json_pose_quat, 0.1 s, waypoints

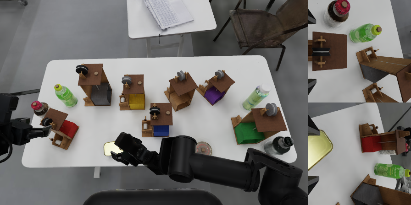R 331 142 100, 41 70 -59, 86 -51 0, 66. L 384 415 204, 53 -18 -83, -33 -94 0, 85. Camera 147 -11 875, 43 2 -90, 0 -100 -2
{"right": {"position": [0.331, 0.142, 0.100], "rotation": [0.225, -0.775, -0.439, -0.395], "gripper": 0.066}, "left": {"position": [0.384, 0.415, 0.204], "rotation": [0.047, 0.943, -0.160, 0.289], "gripper": 0.085}}

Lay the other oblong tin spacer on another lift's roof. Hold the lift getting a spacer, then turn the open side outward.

{"right": {"position": [0.331, 0.142, 0.097], "rotation": [0.226, -0.774, -0.439, -0.397], "gripper": 0.027}, "left": {"position": [0.385, 0.413, 0.199], "rotation": [0.048, 0.945, -0.154, 0.286]}}
